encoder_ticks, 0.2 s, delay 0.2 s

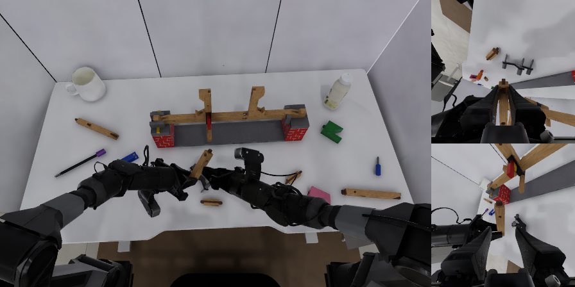R joints 58 95 -39 9 -21 48, 247 42 153, 52 69 -50, 20 -67 -72, 46. L joints -18 84 -31 -76 34 -85, 242 109 111, 24 -65 -72, 77 58 -26, 18. Camera -5 23 834, 44 2 -90, 1 -100 -2
2710,3134,1600,2147,1806,2598,46,1847,3008,1692,1188,2439,1076,18

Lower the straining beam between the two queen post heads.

2710,3135,1599,2139,1792,2596,46,1847,3008,1692,1188,2440,1076,0
